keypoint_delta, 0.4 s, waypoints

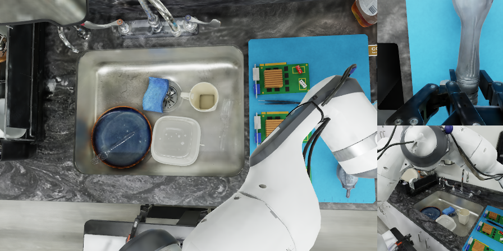R 305 804 46, 2 100 -3, -100 2 2, 34. Camera 865, -13 99 8, 99 13 0

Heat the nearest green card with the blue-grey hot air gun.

R510531503461501506529499504
